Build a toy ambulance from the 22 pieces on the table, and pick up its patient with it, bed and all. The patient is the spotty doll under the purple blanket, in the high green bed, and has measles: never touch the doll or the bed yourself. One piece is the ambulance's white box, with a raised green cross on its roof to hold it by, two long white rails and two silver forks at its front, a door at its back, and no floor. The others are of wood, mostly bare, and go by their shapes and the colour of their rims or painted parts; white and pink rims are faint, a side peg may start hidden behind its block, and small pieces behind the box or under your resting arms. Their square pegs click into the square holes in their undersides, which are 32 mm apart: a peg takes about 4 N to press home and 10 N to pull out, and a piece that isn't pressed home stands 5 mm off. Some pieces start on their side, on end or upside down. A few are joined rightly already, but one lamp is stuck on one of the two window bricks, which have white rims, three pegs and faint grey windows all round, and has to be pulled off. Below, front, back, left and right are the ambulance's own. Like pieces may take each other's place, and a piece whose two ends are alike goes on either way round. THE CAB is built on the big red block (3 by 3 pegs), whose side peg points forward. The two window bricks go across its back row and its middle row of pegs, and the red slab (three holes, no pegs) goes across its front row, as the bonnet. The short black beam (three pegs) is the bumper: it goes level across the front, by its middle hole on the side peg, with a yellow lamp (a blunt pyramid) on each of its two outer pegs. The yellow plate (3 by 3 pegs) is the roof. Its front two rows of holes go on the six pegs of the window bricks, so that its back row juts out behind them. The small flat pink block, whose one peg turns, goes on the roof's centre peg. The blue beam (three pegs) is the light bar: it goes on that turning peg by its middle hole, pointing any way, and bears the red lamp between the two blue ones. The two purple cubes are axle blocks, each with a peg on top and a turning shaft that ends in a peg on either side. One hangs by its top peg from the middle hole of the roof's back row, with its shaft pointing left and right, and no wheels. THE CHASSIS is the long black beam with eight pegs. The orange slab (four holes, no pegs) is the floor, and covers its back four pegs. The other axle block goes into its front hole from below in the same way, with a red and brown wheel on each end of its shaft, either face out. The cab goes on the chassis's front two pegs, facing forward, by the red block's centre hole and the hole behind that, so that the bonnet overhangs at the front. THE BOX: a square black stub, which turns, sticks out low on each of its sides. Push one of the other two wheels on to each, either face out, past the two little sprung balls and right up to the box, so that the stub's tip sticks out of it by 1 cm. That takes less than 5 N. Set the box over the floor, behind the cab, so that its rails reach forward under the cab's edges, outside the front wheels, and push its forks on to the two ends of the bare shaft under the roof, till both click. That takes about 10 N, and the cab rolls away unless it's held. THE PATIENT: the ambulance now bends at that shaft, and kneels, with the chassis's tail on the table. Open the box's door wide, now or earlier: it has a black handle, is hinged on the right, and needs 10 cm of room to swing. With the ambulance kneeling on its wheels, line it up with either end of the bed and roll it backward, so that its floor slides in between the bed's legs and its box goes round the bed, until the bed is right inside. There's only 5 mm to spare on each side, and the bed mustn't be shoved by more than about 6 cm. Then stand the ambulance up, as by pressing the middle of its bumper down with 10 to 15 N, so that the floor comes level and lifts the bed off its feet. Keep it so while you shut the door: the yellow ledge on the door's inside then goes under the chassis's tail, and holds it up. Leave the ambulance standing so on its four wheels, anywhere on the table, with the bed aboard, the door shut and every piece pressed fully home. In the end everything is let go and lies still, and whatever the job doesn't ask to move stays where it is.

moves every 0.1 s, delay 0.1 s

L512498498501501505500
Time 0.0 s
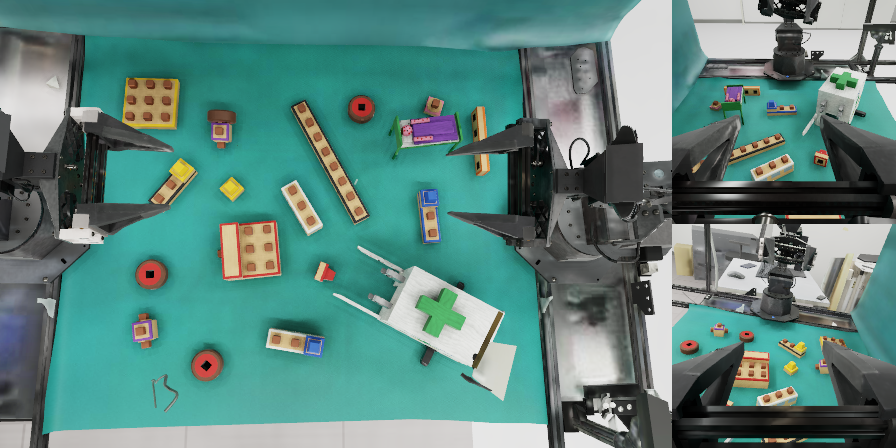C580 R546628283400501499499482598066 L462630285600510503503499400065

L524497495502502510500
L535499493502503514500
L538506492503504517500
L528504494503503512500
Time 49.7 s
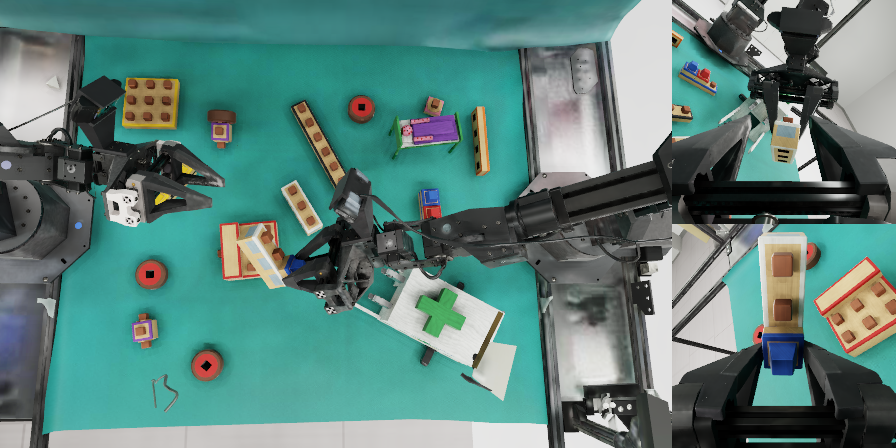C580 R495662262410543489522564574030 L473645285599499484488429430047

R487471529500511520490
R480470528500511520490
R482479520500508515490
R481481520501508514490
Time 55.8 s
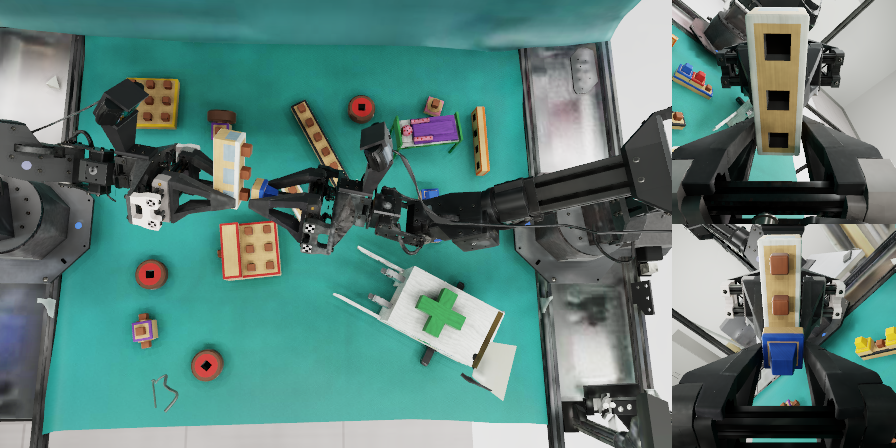C580 R486644283401501516512571570031 L480644284599500483489428431031

R505499497 L495503503
R503502498500500500490 L498501503499500500490
R502503499 L500502502
R502503498 L500502503
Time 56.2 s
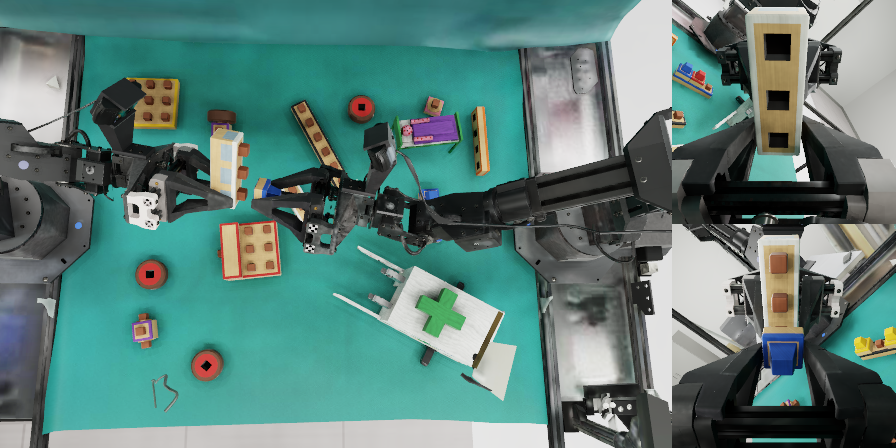C580 R487644283401500517512571570031 L479644284599500483488428431031

R501502498 L500502503
R501503497 L500501504
R502503498 L500501503
R502504497 L499502504
R501504498 L499501503
R500501498 L499501502
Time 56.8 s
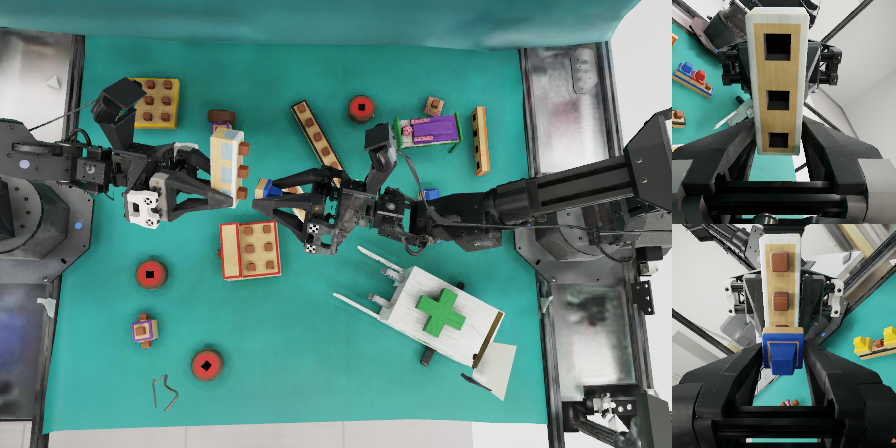C580 R487645283401500517512571570031 L479644284599500483489428432031

hold
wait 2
R510500494498498498490
R520497490495496497490
R521499488491494494490
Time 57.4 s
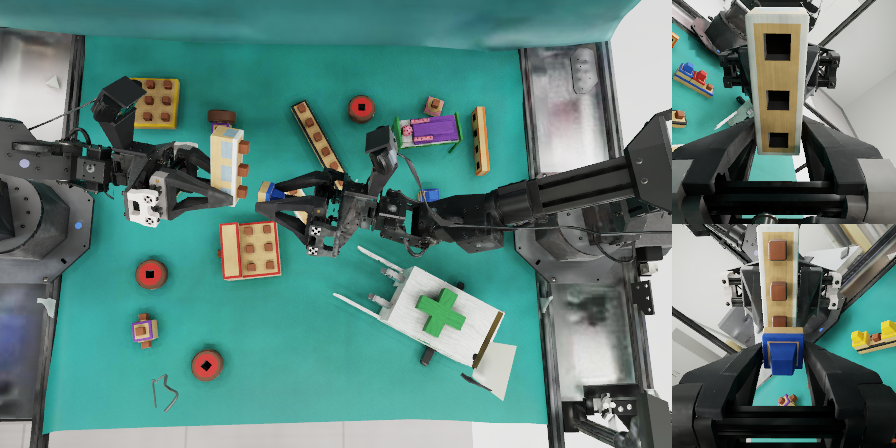C580 R490647281401504515513572568031 L479644285599500483489428432031

R517502488489493491490
R515509489487493486490
R515512490487494485490
R518513492488495484490
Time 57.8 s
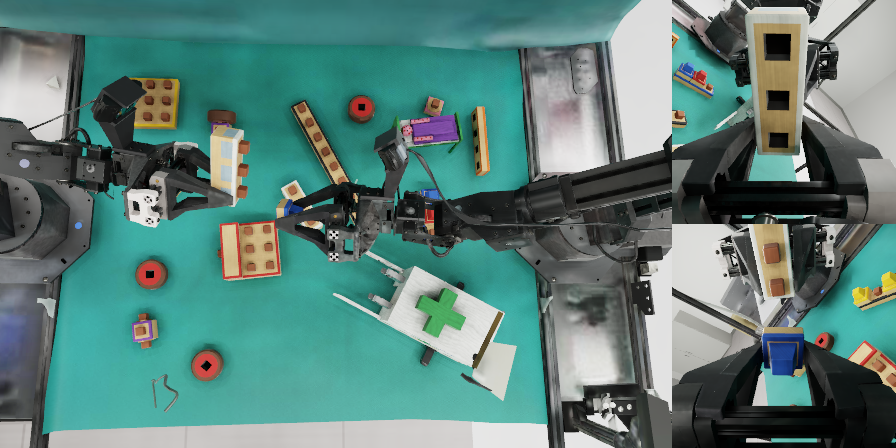C580 R495650277402518506518579559031 L479644285599500483489428432031

R520513493488496483490
R523513495488497482490
R525513497489498482490
R528515499491499481490
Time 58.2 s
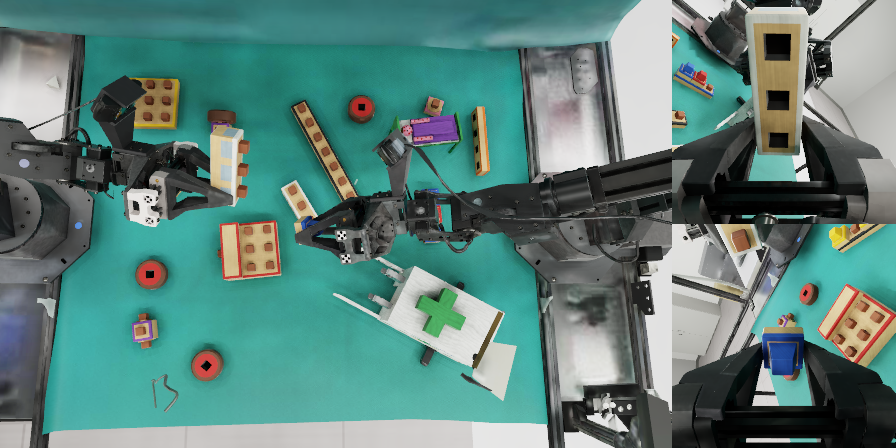C580 R503656272409541495535582546031 L479644285599500484489428432031

R529516500491500480490
R531520501492502479490
R531521502492503480490
R531525504495504479490
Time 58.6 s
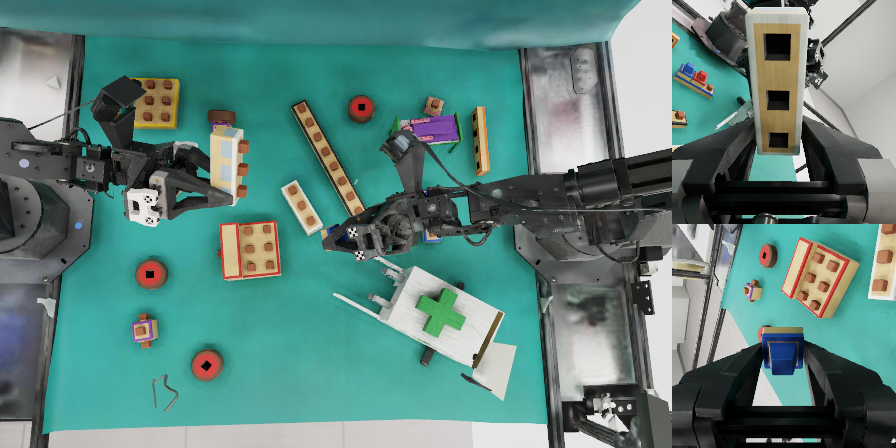C580 R514664271422562490555575536030 L479644285599500484489428432031

R531527506496504479490
R532527506498504479490
R533527508497505478490
R535523508498506478490
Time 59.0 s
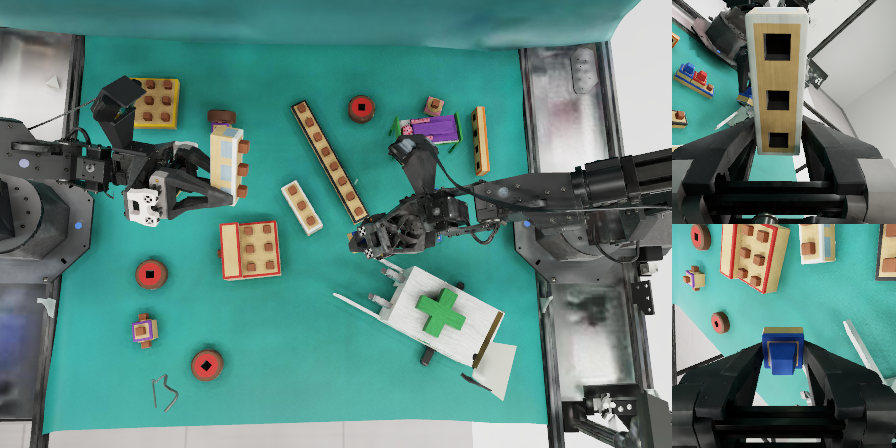C580 R525674272441580490575559530030 L479644285599500484489428432031

R536521510498507478490
R538519510499508478490
R539518511499508479490
R540515511500508479490
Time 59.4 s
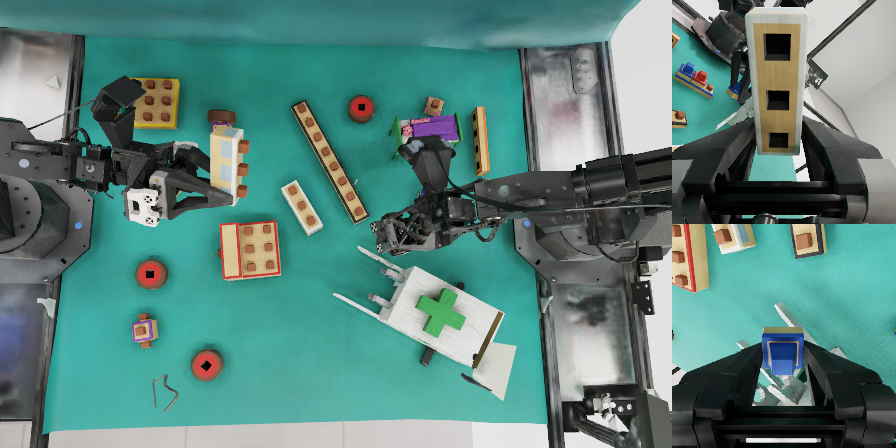C580 R538682274463593492590538523030 L479644285599500484489428432031

R541514512501509478490
R539511512502509479490
R535510512503508481490
R528509510502507485490
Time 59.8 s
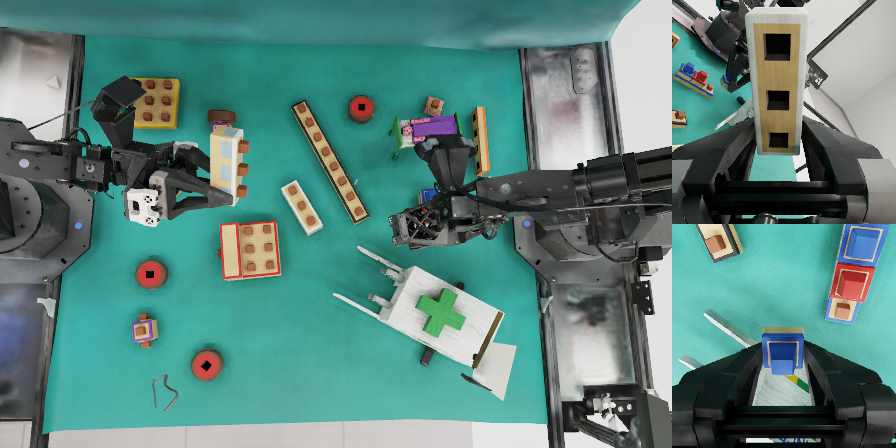C580 R550686277485599496598515514030 L479644285599500484489428432031

R521510508502505489490
R518513506501504491490
R515513505501504492490
R512512505501503494490
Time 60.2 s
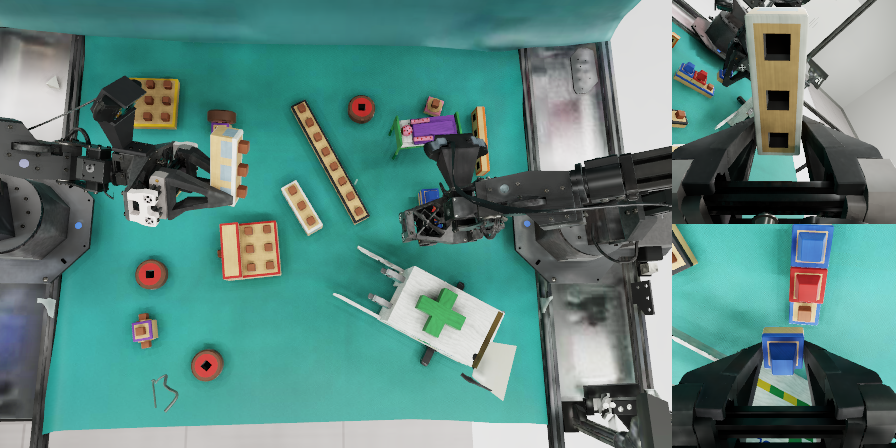C580 R556689279495600498599506510030 L479644285599501484489428432031

R511511505501503494490
R510510505501503495490
R508507505501503496490
R505508504501503497490
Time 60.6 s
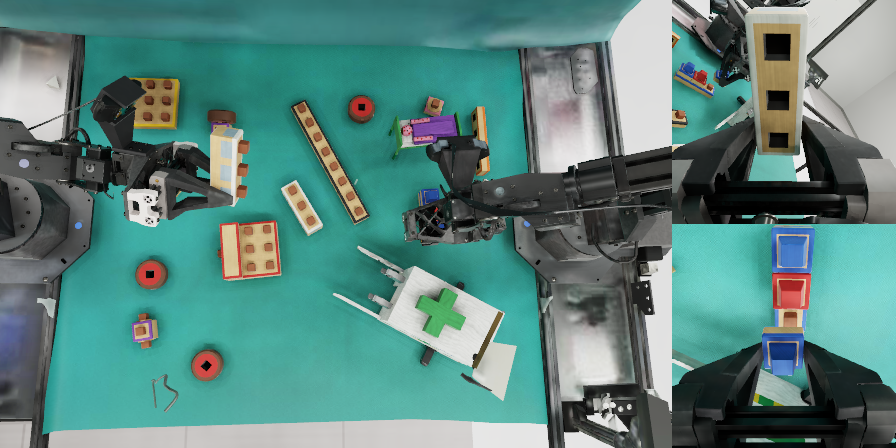C580 R558691279498600499600502509031 L479644285599501484489428432031

R504509503500502497490
R503508503
R503505503
R503504503
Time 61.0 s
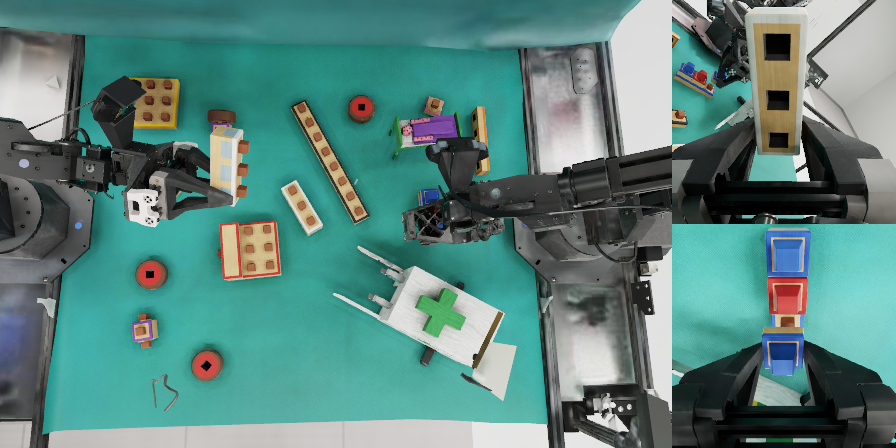C580 R558693280499600499600501508030 L479644285599501484489428432031

R503503502
R503502502
R503502502
R503502502
R502501502
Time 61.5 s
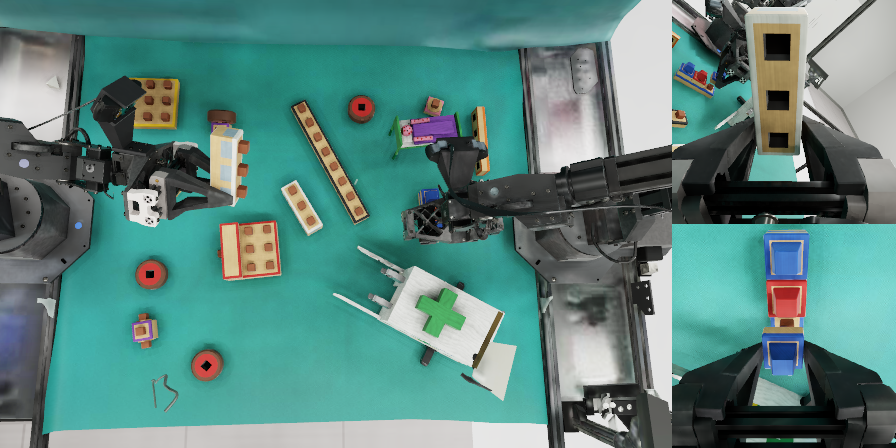C580 R559694280500600499600500507030 L479644285599501484489428432031

R501501501
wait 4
R501502499500499500490
R500504498501499501490
R500505498
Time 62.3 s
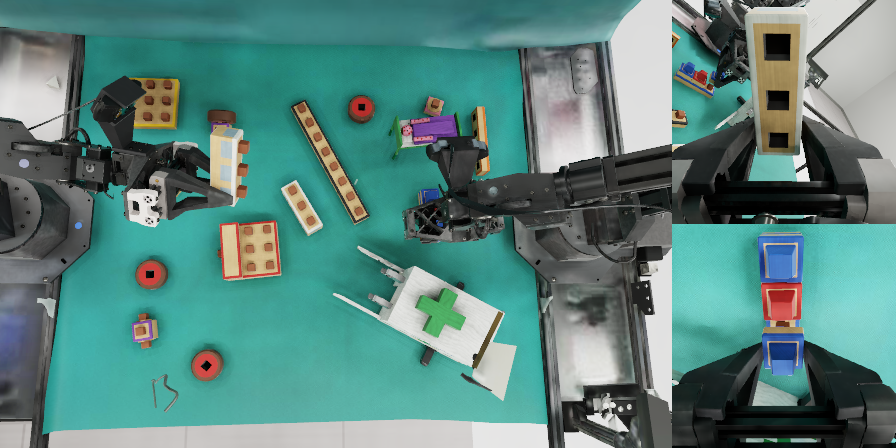C580 R559694280501600499600499507030 L479644285599501484489428432031

R500506498
R500504499
R499502499
hold
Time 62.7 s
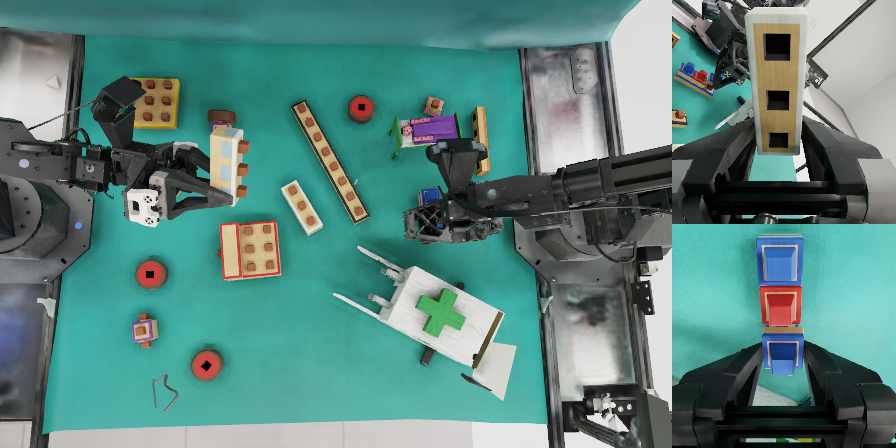C580 R559696280500600500600500507031 L479644285599501484489428432031

hold
hold
hold
hold
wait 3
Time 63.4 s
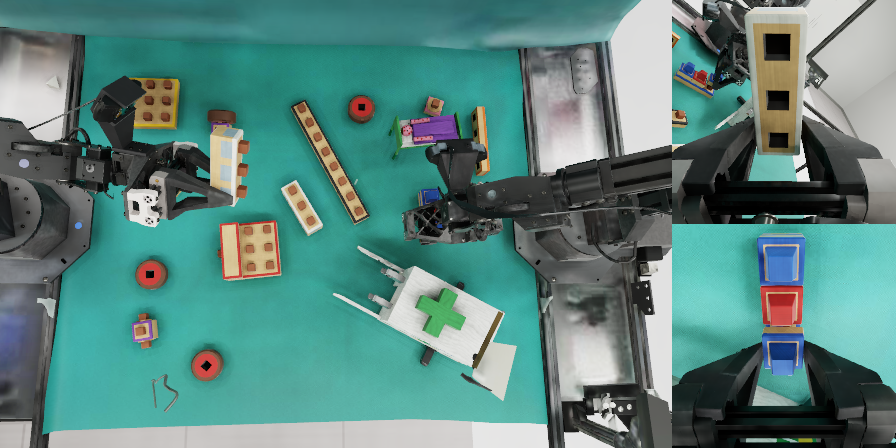C580 R559696280500600500600500507031 L479644285599501484489428432031

hold
R498498499500500501490
R495497499
R494497499
R497499499
R499501499
R500501500500499500490
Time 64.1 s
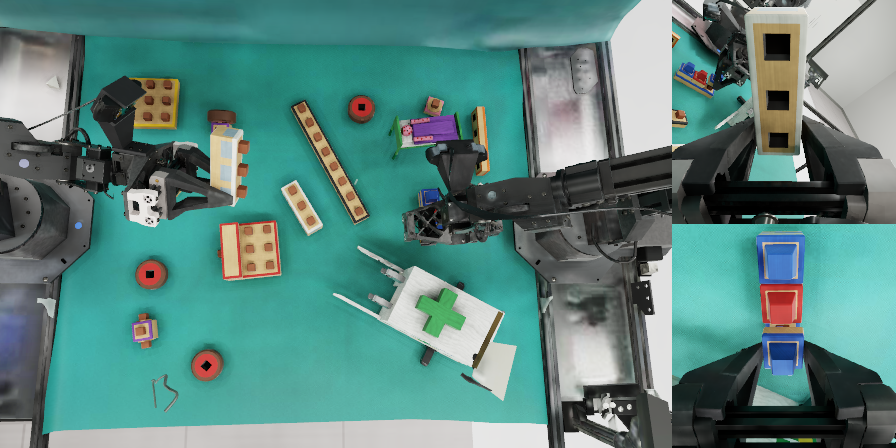C580 R559696280500600500600500507031 L479644285599501484489428432031

R501502501
R501502500
R500502500
R499502500
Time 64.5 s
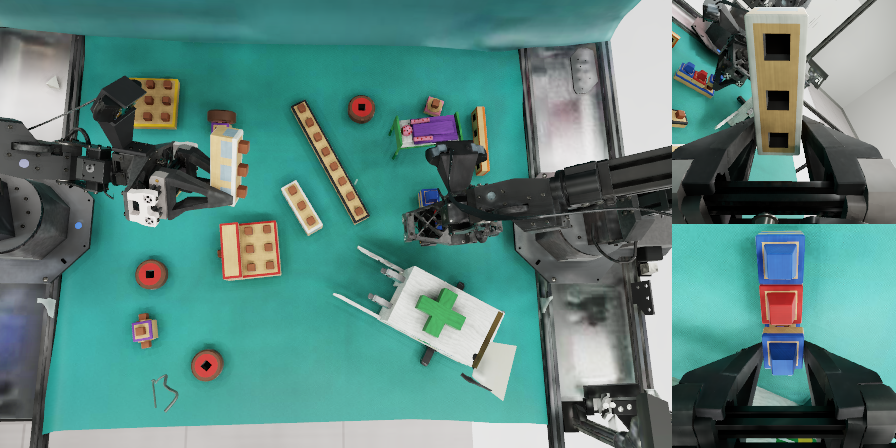C580 R559697280500600500600500507031 L479644285599501484489428432031

R499502500
R500502500
R500502500
R500502501
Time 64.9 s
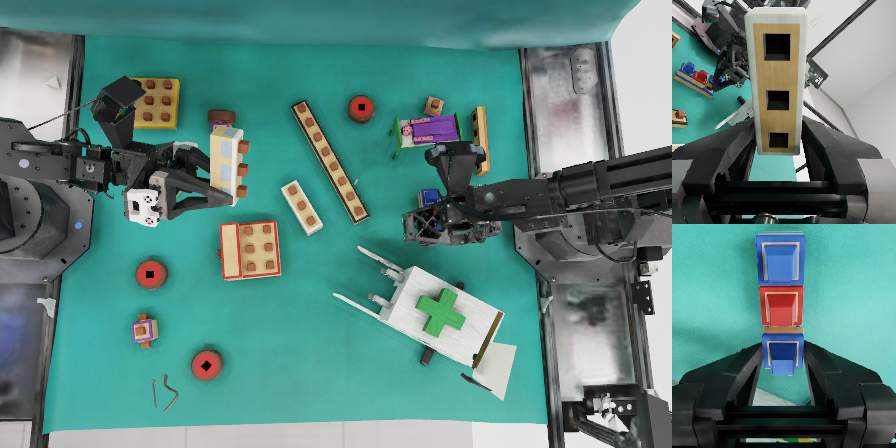C580 R559697280500600500600500507031 L479644285599501484489428432031

R500502500
R500502500
R500503500
R500503500
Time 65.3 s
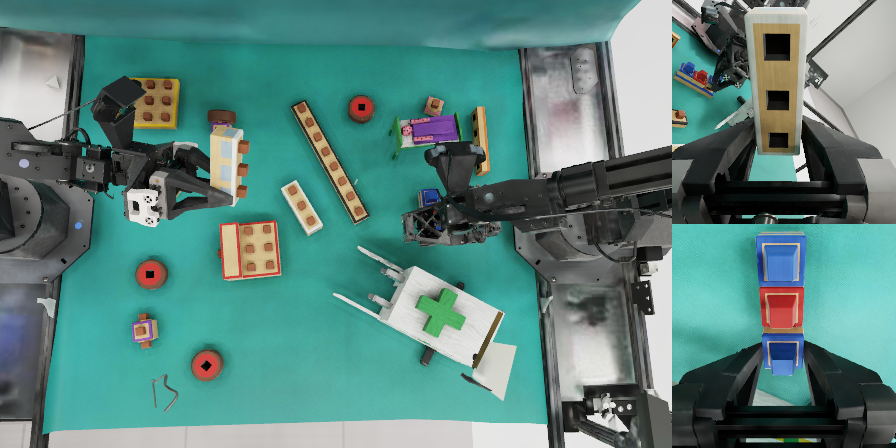C580 R559698280500600500600500508031 L479644285599501484489428432031

R501503500
R501504500
R500504500
R499504500
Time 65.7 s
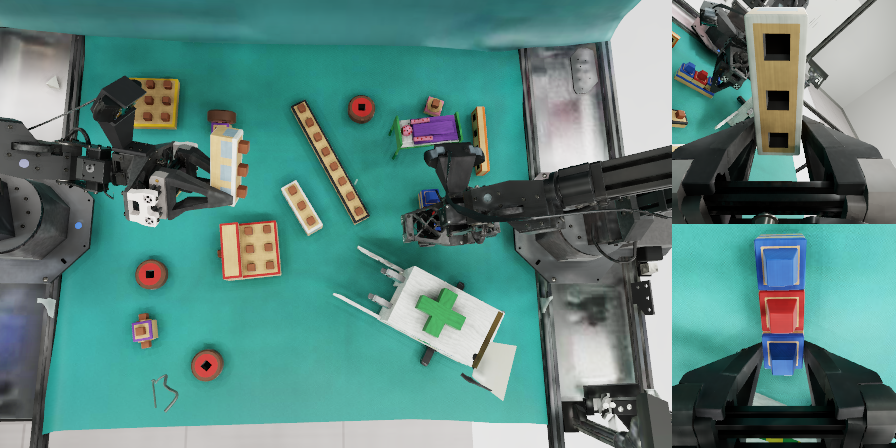C580 R559699280500600500600500508031 L479644285599501484489428432031

R501504500
R502504500
R503505500500500499490
R505505500
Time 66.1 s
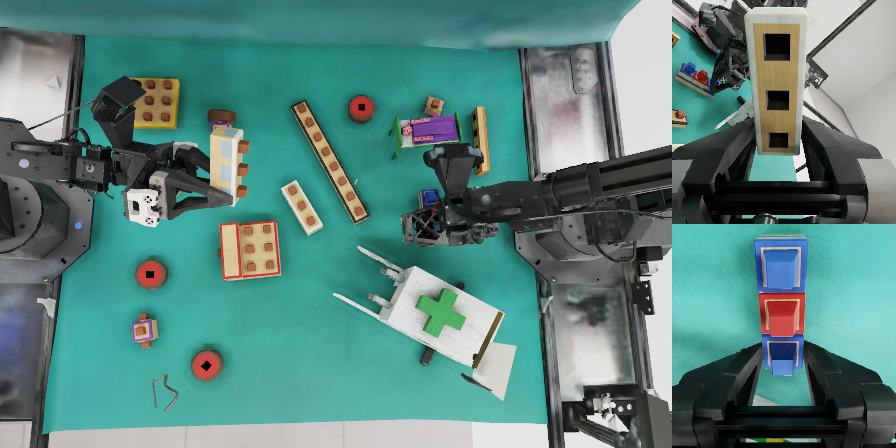C580 R559700280500600500600500508031 L479644285599501484489428432031

R506505500500500498490
R500500500500500500490
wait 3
R502501500500500499518 L503500506496500498490
R501501500500500500518 L506500512493500496490
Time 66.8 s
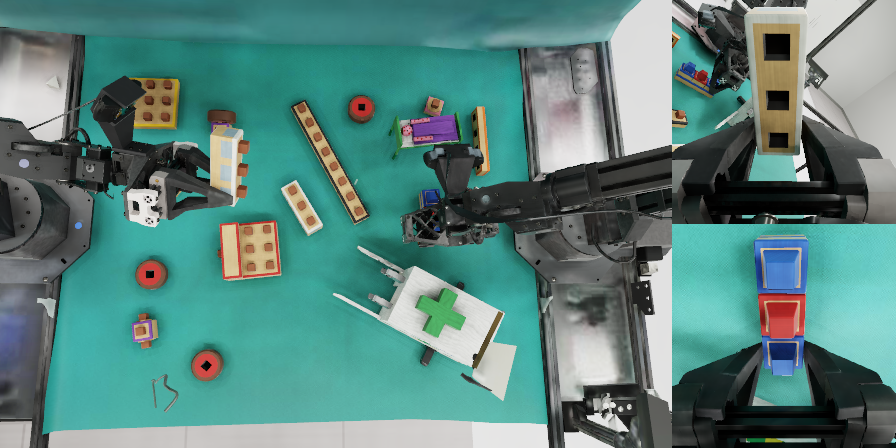C580 R560701280500600500600500508032 L479644285599500483488427433031

R501501500500500500515 L518502518490501495490
L530504520488502495490
L528503515490502495490
R497494500 L528506515491502495490
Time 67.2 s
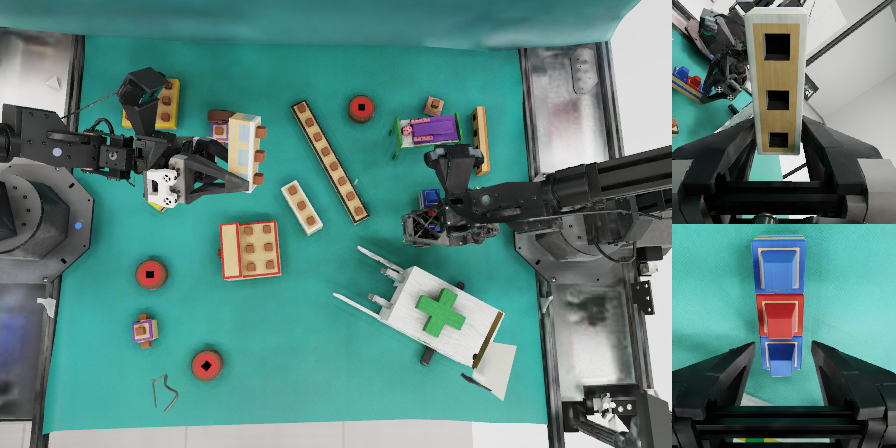C580 R560701280500600500600500507047 L485646290598494483485420442031

R495489500500500502500 L530510517490502494490
R492486500 L528509519490500494490
R489480499500500504500 L525513520490500494490
R491477499500500503500 L525517522489500494490
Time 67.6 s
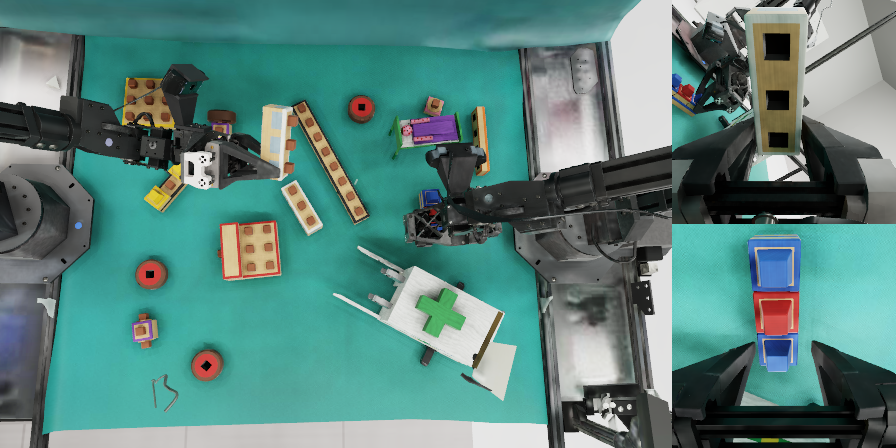C580 R560698280501600500600499507047 L496651296597486482479414453031

R492477499500500503500 L521516521490500494490
R488474502500500505500 L518519522491500494490
R484471504500500507500 L517523521490501493490
R485475504500501507500 L513518517492500495490
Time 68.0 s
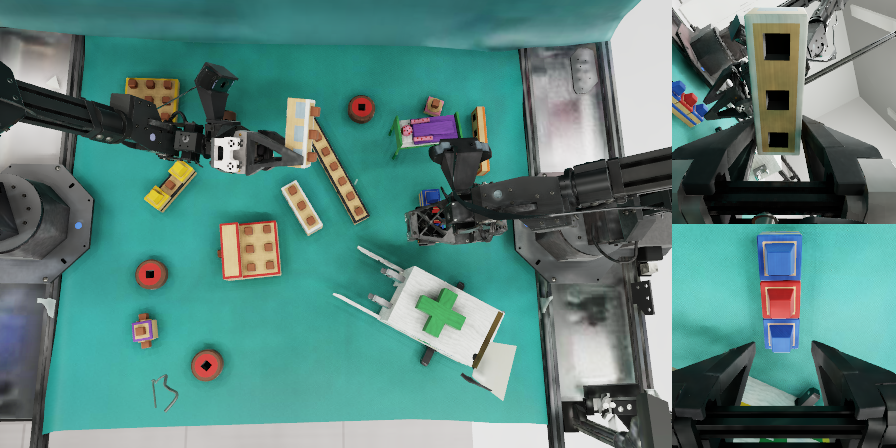C580 R559692280499600501600501508047 L503659303596478484473410465031

R481480510502501511500 L506508509496500497490
R476484516503502515500 L502499502
R467482521503502521505 L501497500
R464481523504502523505 L500496499
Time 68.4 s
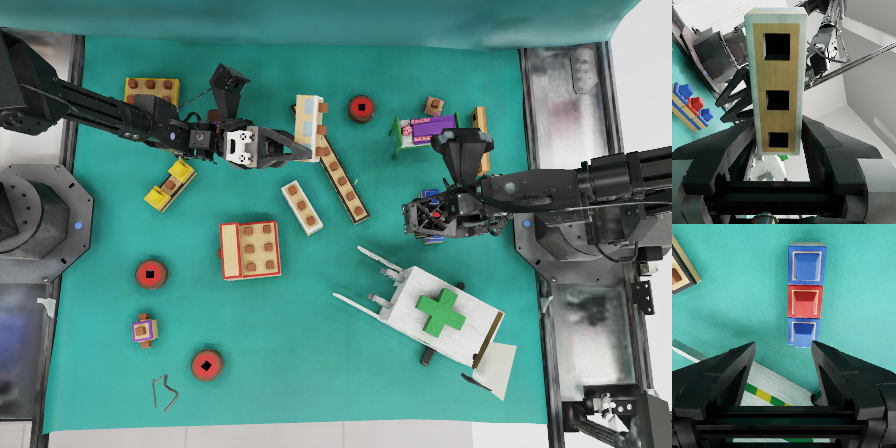C580 R552686283484599503598516507049 L505662305596476485472409468031

R465479525505502523500 L500495500
R467477525505501523500 L500496499
R468473524505501523500 L500496500
R469471524506500523500 L500496499
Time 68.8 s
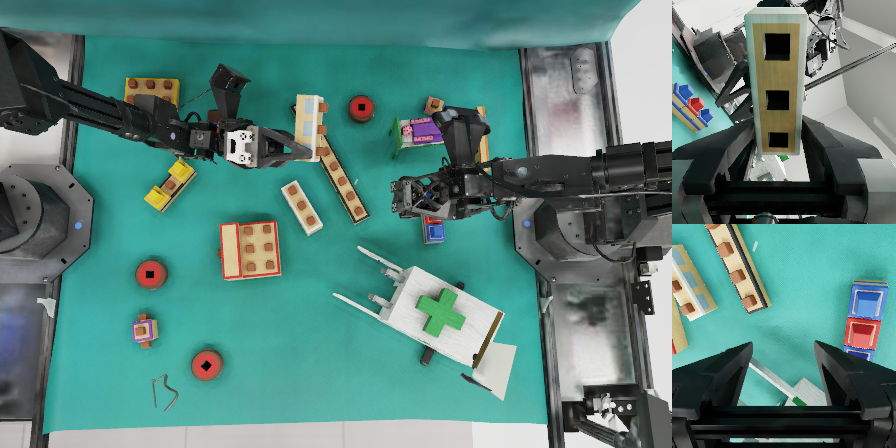C580 R541680291459591508591541507051 L505662305596476485472409468031

R471468524507500523500 L500496499
R473466524507500523500 L500497500
R475464524507499523500 L500497500
R476464524508499523500 L500497499
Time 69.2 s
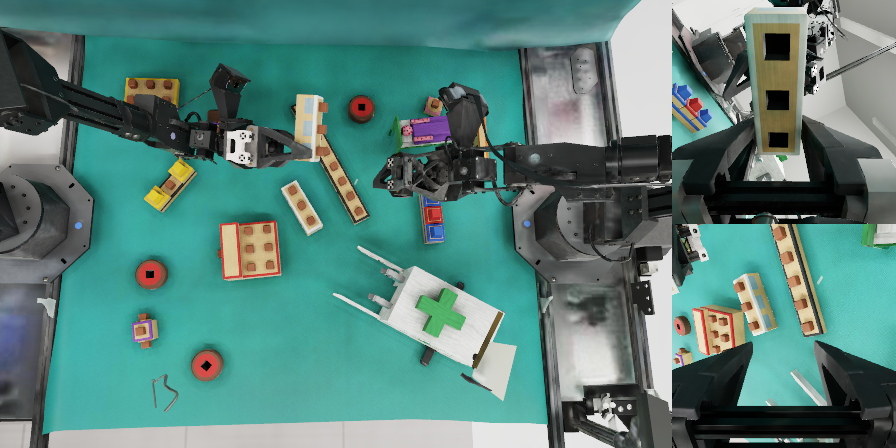C580 R532670298437576514578562511051 L505662305596475485471410468031

R474469526509499523500 L500498500
R473474528509498522500 L500497500
R474480528509497521500
R475482528510496521500
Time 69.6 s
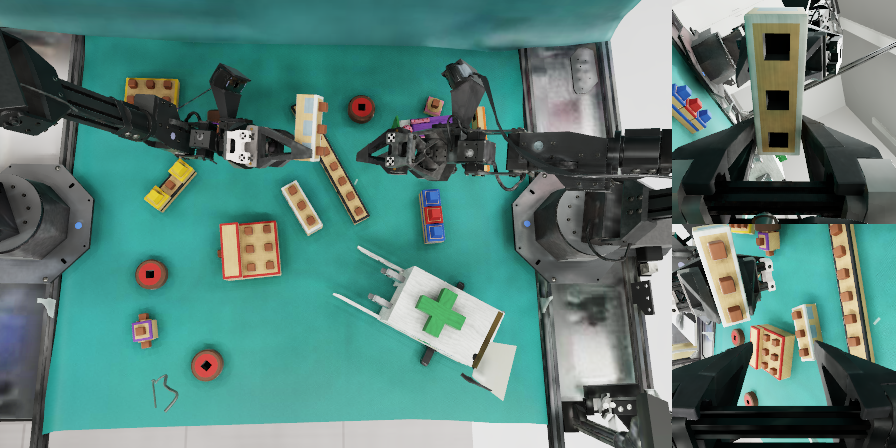C580 R523662306419556518559578519051 L505662305596475485471410468031

R477483525510494521500
R479483522509493520500
R480486517507495516500
R481490513505497511500
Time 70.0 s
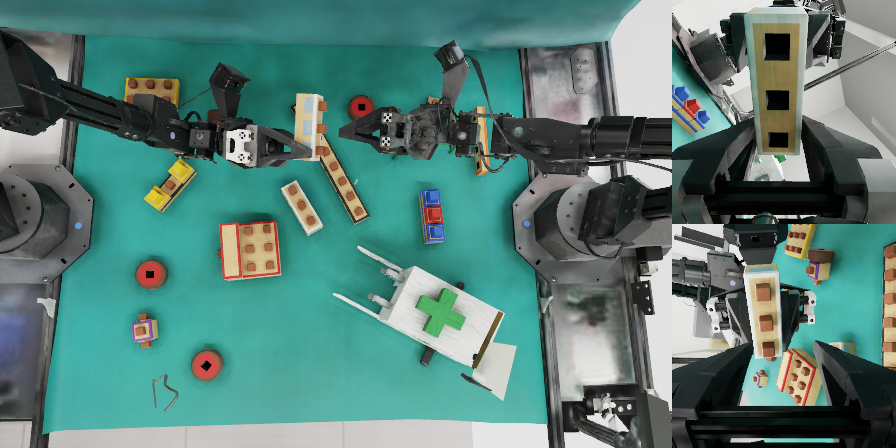C580 R516658313408536517539587530051 L505661305596475485471410468031

R482490509504497508500
R483487510504498508500
R485486511504499508500
R488487510503500506500
